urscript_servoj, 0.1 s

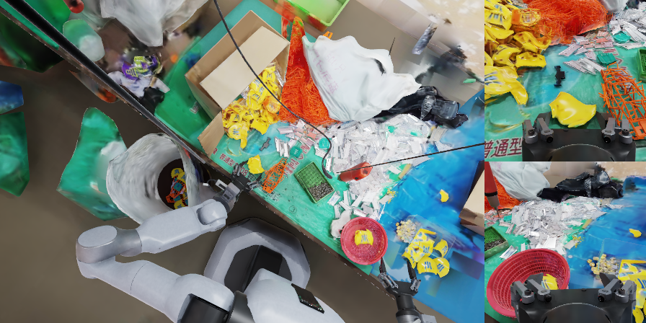R joints -118 72 70 135 24 -33 -38, 288 -324 134, 77 23 -60, 26 -96 -3, 90. L joints 78 -20 6 -118 -59 4 -28, 393 247 11, 75 -22 -63, -29 -96 0, 73. Camera 276 249 1256, 9 4 -99, 41 -91 0
servoj([-2.0550, 1.2604, 1.2260, 2.3564, 0.4169, -0.5694, -0.6643]) # right
rq_move(0) # right
servoj([1.3650, -0.3488, 0.0987, -2.0673, -1.0228, 0.0672, -0.4860]) # left
rq_move(49) # left

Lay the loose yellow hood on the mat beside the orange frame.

rq_move(151) # left
